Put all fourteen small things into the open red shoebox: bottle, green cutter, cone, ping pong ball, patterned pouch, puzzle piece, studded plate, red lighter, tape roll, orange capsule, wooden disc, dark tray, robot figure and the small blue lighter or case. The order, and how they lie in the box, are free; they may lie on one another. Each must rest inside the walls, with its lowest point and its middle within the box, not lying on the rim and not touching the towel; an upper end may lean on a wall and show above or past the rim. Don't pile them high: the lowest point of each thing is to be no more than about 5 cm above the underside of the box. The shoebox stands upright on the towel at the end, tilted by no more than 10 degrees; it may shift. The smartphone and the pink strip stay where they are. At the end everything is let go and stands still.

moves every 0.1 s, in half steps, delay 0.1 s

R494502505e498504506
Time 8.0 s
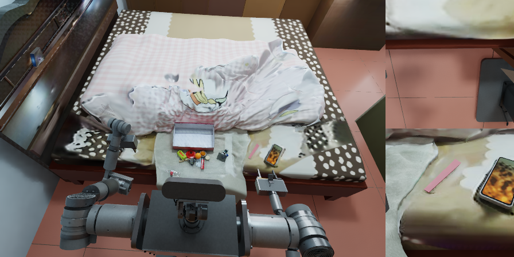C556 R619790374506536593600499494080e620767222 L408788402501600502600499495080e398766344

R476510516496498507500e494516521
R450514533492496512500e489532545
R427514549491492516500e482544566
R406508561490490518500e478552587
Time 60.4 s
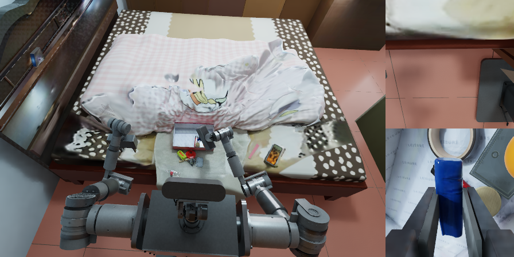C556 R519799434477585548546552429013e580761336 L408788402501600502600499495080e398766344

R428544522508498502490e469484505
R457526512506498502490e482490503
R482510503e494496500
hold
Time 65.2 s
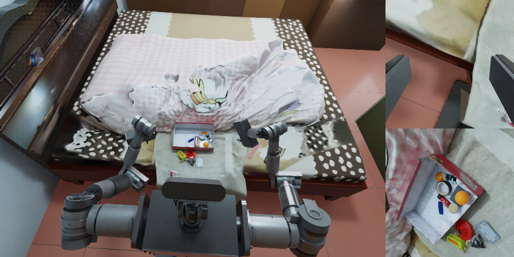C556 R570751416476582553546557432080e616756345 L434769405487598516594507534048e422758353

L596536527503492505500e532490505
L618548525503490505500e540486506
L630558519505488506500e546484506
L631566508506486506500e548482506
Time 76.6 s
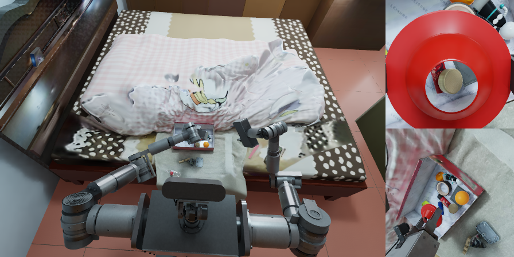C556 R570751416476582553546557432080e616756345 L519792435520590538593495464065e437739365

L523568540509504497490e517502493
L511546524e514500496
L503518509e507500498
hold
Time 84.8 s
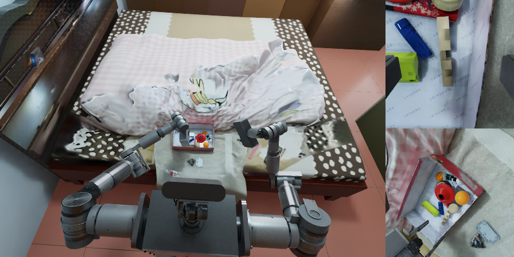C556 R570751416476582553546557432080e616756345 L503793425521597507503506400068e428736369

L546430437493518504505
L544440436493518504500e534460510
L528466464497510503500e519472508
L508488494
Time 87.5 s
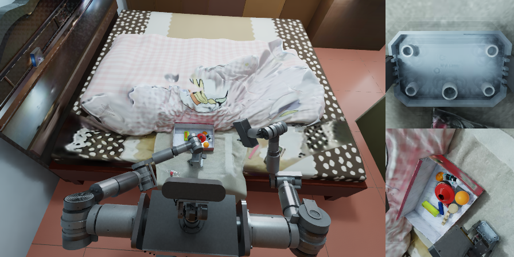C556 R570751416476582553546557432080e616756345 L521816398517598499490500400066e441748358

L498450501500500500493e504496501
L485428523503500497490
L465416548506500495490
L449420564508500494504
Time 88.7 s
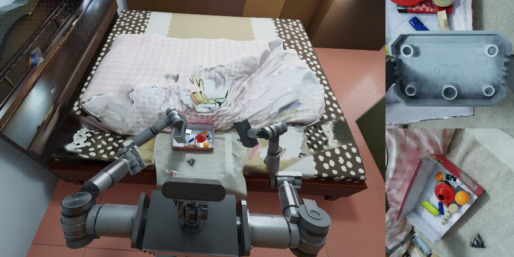C556 R570751416476582553546557432080e616756345 L497782424523597509491511401066e422735371

hold
L500500500500500500490
hold
L500498500500500500504
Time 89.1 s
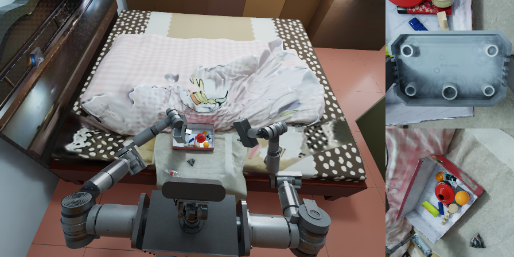C556 R570751416476582553546557432080e616756345 L498782424523597509491511401066e422735371

L490530520501496498500e495508496
L460602563499484498490e482524490
L424662584496476499490e474532484
L421642562498480501504e475528486
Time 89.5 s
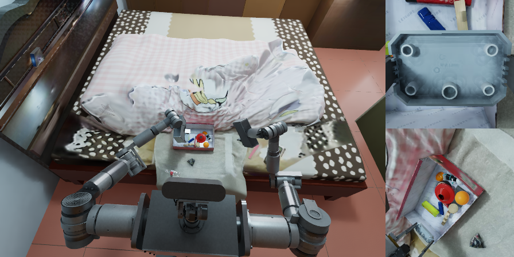C556 R570751416476582553546557432080e616756345 L494795433525596511497512401066e421737370

L456568522498490501500e488516492
L489514503500498500490
L500500500
L500500500500500500504
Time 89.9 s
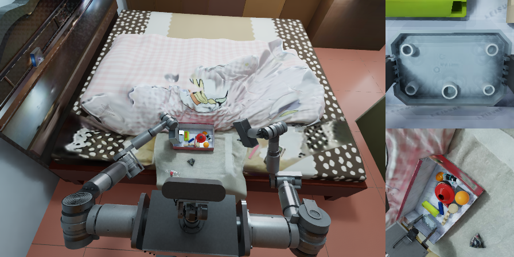C556 R570751416476582553546557432080e616756345 L486808438524596511504511401066e417741368

hold
L500500500500500500490
L498512499
L499524502499500502504
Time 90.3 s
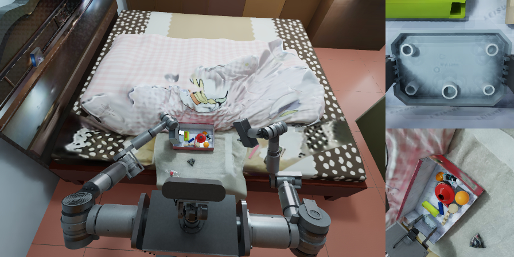C556 R570751416476582553546557432080e616756345 L486809439524596512504511401066e417741368

L498518499499500502514
L501504498500502500510
L500478500
L500458500
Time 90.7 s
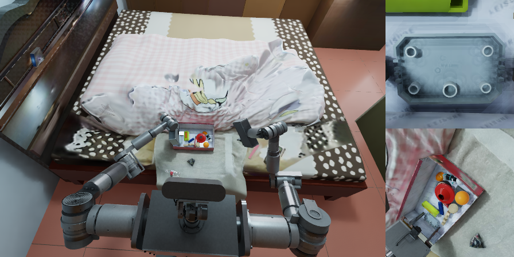C556 R570751416476582553546557432080e616756345 L486811438523597511503511401077e418741368

L498436485497510503482e485468521
L495424467492522506482e484458524
L489426455494526506485
L489436440494526506490
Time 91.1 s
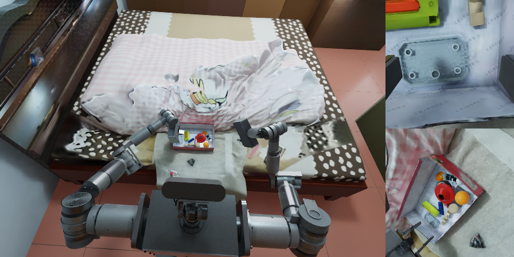C556 R570751416476582553546557432080e616756345 L486798432522597505492506400057e416736371

L488450436492528506500
L489454440492528506500
L493474467497514503500
L500492494
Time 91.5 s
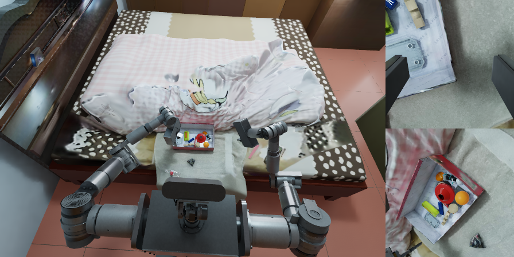C556 R570751416476582553546557432080e616756345 L483788420517598495474500404051e413734373

hold
hold
hold
L498506493e497506497
L494524471501500502500e490528486
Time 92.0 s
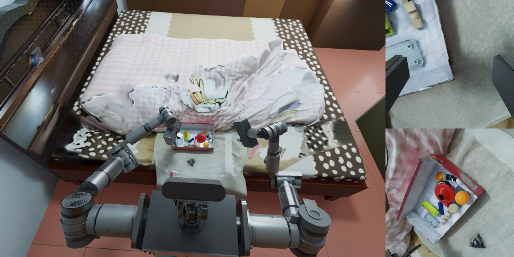C556 R570751416476582553546557432080e616756345 L483788419517598496473500404051e412735372

L487546440501502504500e478554470
L483564411e468576455
L479568389499502502500e460588440
L480564373e456588430
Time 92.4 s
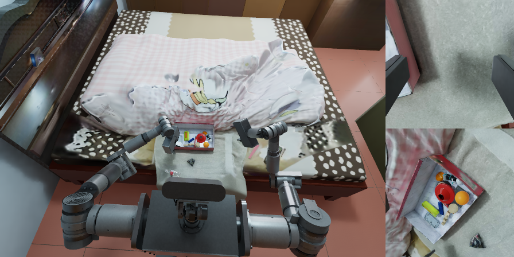C556 R570751416476582553546557432080e616756345 L481796406515599497473501404051e407745366

L481554369e458582426
L482542380497500497500e461570430
L486528402497500495500e466554440
L488516436e476532461
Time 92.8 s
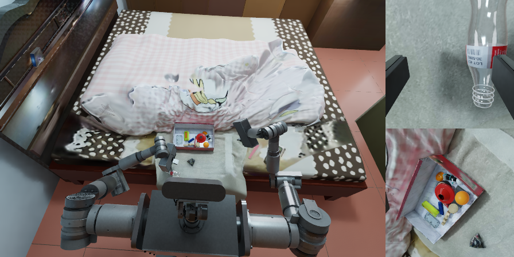C556 R570751416476582553546557432080e616756345 L477805382516599497473501404051e400760353

L494508471e491514483
L498502493
hold
hold
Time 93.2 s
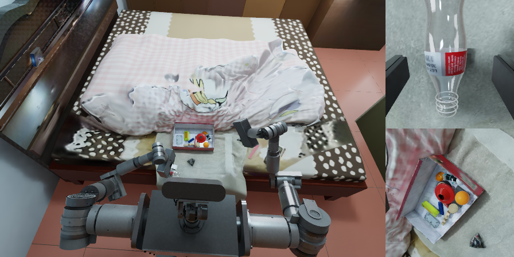C556 R570751416476582553546557432080e616756345 L476807376517598496473501404051e398764348

hold
L506510502498498499500
L510522503498496499500
L510522501e526528470
L506522500500498500500e528532463
L511524493499496498500
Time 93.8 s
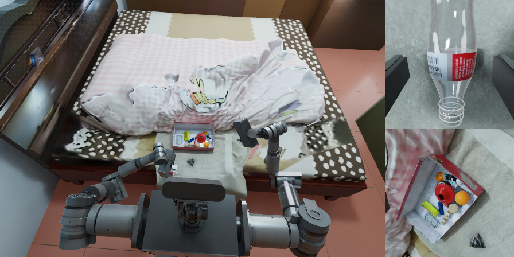C556 R570751416476582553546557432080e616756345 L477811377516599496475501403051e400766346

L504526495
L501526498
L498514499498500499469e518518474
L498504499500500500469e523520473
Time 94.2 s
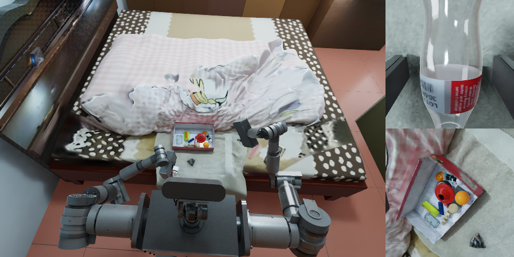C556 R570751416476582553546557432080e616756345 L477815377517598496476501403042e402769342

L508500494499498498488
L503500497498500499492
L500500500500500500492
L500500500500500500492e514508488
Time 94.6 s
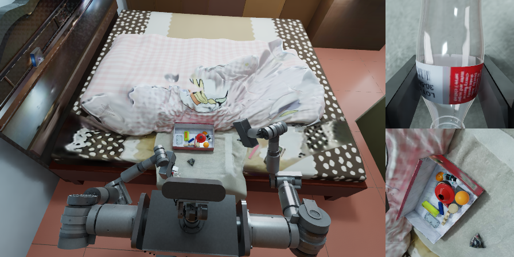C556 R570751416476582553546557432080e616756345 L477816377518598496476500403028e404771339

L503480511e523502499
L508460523
L507444559506484502490
L510436585507470504490
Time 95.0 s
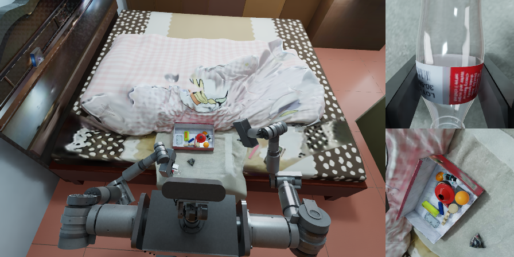C556 R570751416476582553546557432080e616756345 L478811380517598496479500402028e408770341

L514434592507468504490
L515434594509466505490
L513436594509466505490
L513434594510468503490
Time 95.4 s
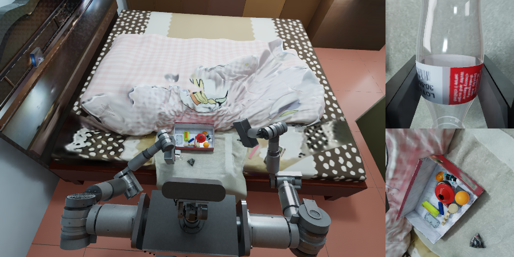C556 R570751416476582553546557432080e616756345 L480798399513599505503505400028e417761351

L513434594507466504490e528430561
L514434592507466504490e525422564
L506436590509468505490
L509442582509468505490
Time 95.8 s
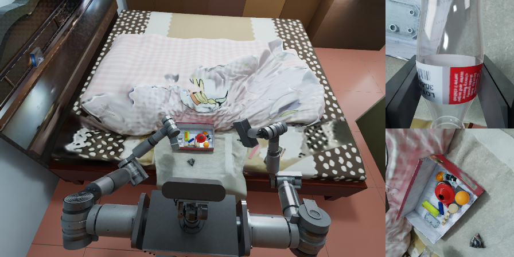C556 R570751416476582553546557432080e616756345 L482786418508599513529510405028e423749362

L507466546503436497490
L505486512496404486490e523494499
L506500495495444488490e504500499
L498500499500490500490
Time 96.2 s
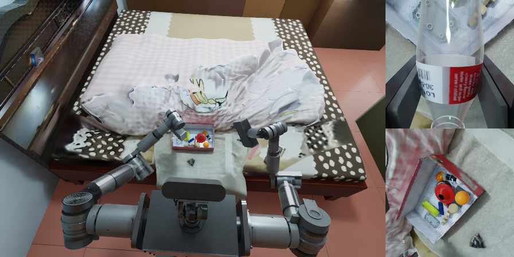C556 R570751416476582553546557432080e616756345 L484780426505598517571508430028e430742365

hold
hold
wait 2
L501512504499494498490e500500500
L509538519497478495490e500500500
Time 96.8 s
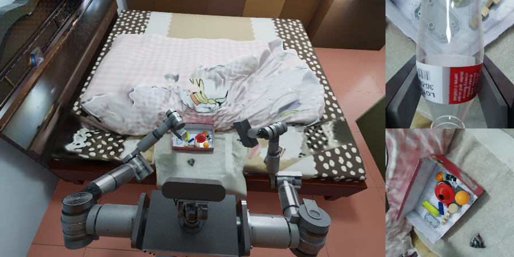C556 R570751416476582553546557432080e616756345 L484780426505598517573508432028e430742365

L512572537497458495490e504498501
L508594544496448493490e504496501
L500598542496448493490e502498501
L494586534497454495490e502498501
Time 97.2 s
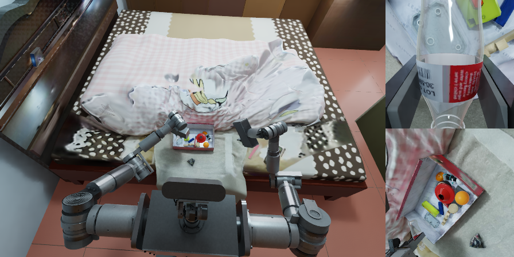C556 R570751416476582553546557432080e616756345 L486795434505598517591502459028e430742365

L492556520499470498490e502498501
L494522506500490500490e500500500
L498504499
hold
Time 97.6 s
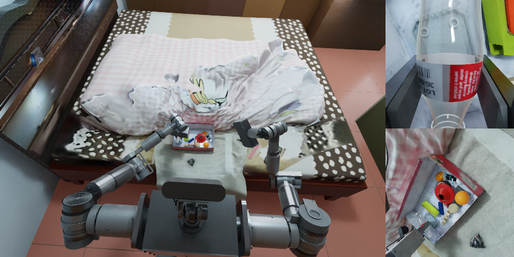C556 R570751416476582553546557432080e616756345 L485805438504598517597500476028e430742366

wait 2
L500514500
L500524500
L498518499
L500506500500500500514e486488510
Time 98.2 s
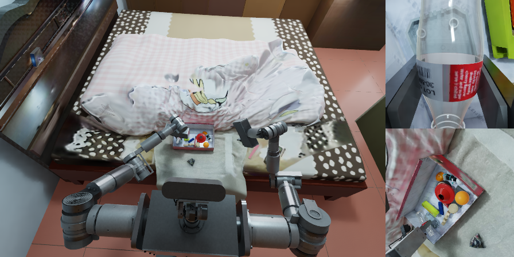C556 R570751416476582553546557432080e616756345 L485807438505598517597500476028e430742365

L500500500500500500512e483484514
L494478500
L498460493
L514444473491488502514
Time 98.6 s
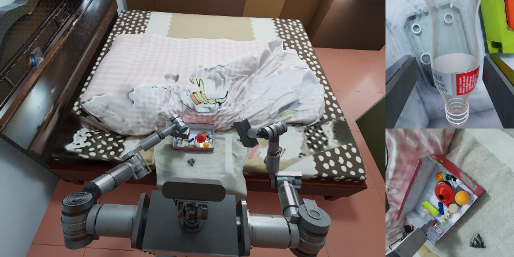C556 R570751416476582553546557432080e616756345 L486805437505598517597500476040e428740367

L526438456480478502514e531450522
L540440451479476502516e539440522
L534446456480476504512
L525470474487442500500
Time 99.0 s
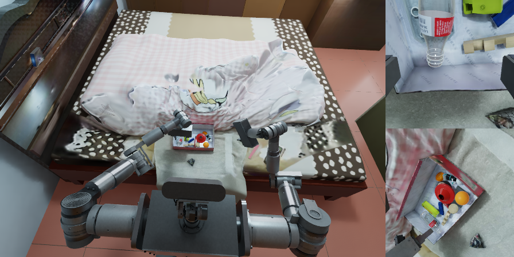C556 R570751416476582553546557432080e616756345 L490795428500600504600500492064e433732370

L512488493498408499500
L505498497500402500500e502502499
L503502497498402499500e498498501
L497500503500446500500
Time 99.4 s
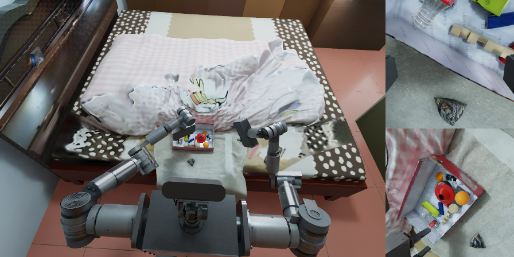C556 R570751416476582553546557432080e616756345 L493792425500600500583500556066e438730370

L500500500500490500500
hold
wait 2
L508506488e499510496
L531526453502498501500e501532484
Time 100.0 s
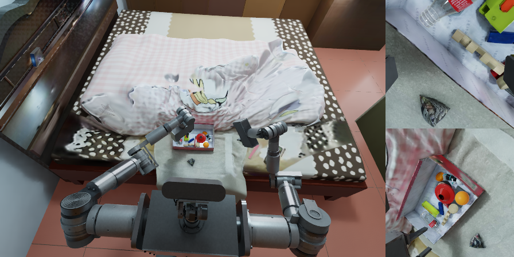C556 R570751416476582553546557432080e616756345 L493792425500600500574500567066e438731369

L557546409502496501500e504554472
L569556375e505564462
L564552373e507558462
L543536406e504540472
